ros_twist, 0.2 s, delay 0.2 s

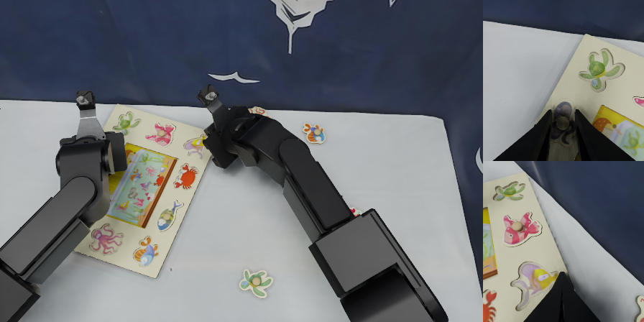R 543 54 22, 49 58 -66, 76 -65 0, 0. L 501 252 26, 59 18 -79, 20 -98 -7, 25. Camera 96 -21 747, 47 1 -88, 3 -100 0

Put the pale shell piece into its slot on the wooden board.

right_twist: {linear: {x: 0.000, y: 0.000, z: 0.003}, angular: {x: 0.00, y: 0.00, z: 0.00}}
right_gripper: {position: 0.000}
left_twist: {linear: {x: -0.080, y: -0.015, z: 0.083}, angular: {x: 0.01, y: -0.01, z: 0.01}}
left_gripper: {position: 0.026}
